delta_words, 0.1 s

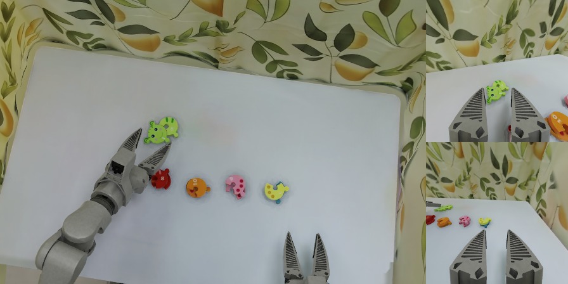R 212 1165 88, 5 49 87, 100 0 -6, 60. L -154 1189 339, 36 54 76, 90 -1 -43, 75. Camera 1247, 0 96 27, 100 0 0

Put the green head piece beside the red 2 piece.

R right 0 tipaway 0 open 1 L left 1 away 7 ccw 1 tipleft 1 open 1
